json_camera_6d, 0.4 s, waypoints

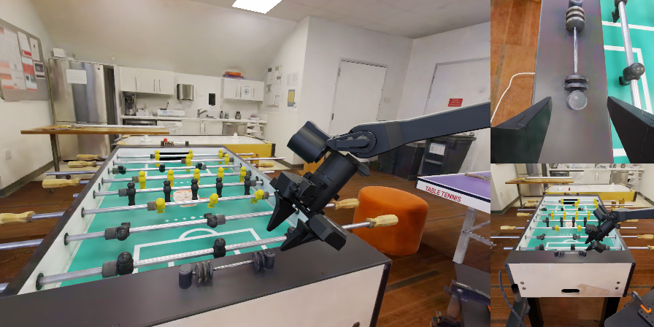R 65 141 450, -64 76 9, -35 -40 85, 52. Camera 431, 6 -97 -25
{"arm": {"position": [0.065, 0.141, 0.450], "rotation": [-0.681, -0.513, -0.522, -0.351, -0.398, 0.848], "gripper": 0.052}}

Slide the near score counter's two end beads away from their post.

{"arm": {"position": [0.031, 0.185, 0.454], "rotation": [-0.692, -0.504, -0.517, -0.357, -0.383, 0.852], "gripper": 0.047}}
